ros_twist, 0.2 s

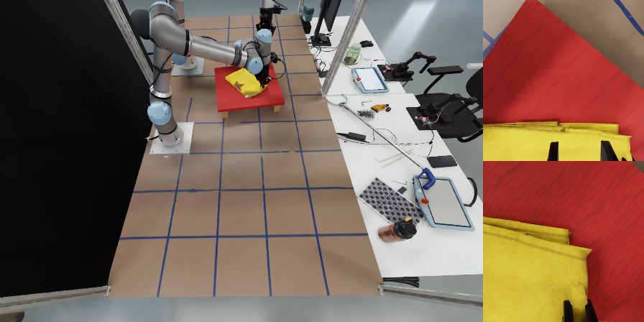R 575 -76 150, 4 3 -100, 74 -68 1, 12. L 593 142 305, 0 -26 -97, 71 -68 18, 35. Camera 468 -1109 985, -3 50 -87, 100 0 -3

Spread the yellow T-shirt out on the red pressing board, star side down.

right_twist: {linear: {x: -0.099, y: -0.067, z: 0.130}, angular: {x: 0.37, y: -0.39, z: 0.29}}
right_gripper: {position: 0.000}
left_twist: {linear: {x: -0.004, y: -0.024, z: -0.014}, angular: {x: 0.02, y: 0.02, z: 0.03}}
left_gripper: {position: 0.034}
